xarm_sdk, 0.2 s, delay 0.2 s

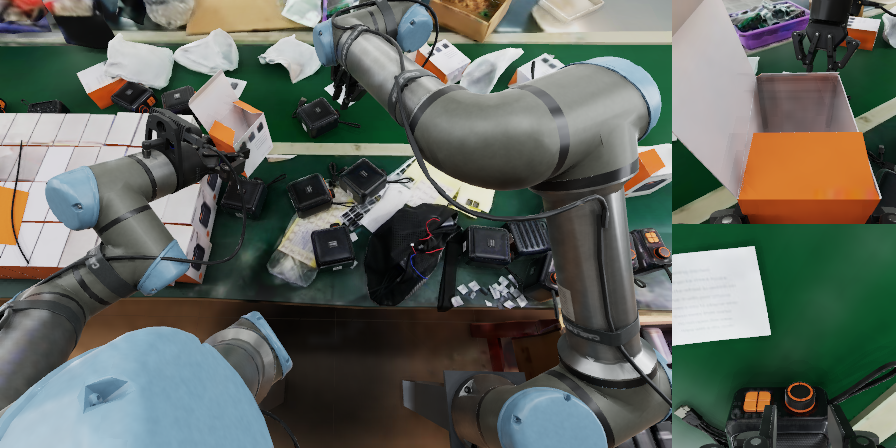R 739 22 58, -20 30 -93, -83 -55 1, 37. L 486 234 196, 71 -41 -56, -51 -86 -2, 62. Camera 76 8 752, 40 2 -92, 2 -100 -2
right.set_servo_cartesian([739.3, 21.7, 58.4, 179.7, 21.1, -56.7])
right.set_gripper_position(358)
left.set_servo_cartesian([486.5, 234.3, 196.1, -178.4, -55.6, -31.9])
left.set_gripper_position(605)

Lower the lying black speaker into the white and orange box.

right.set_servo_cartesian([740.5, 18.8, 42.0, 179.8, 21.1, -57.2])
right.set_gripper_position(353)
left.set_servo_cartesian([486.5, 234.4, 196.2, -178.5, -55.6, -31.9])
left.set_gripper_position(218)
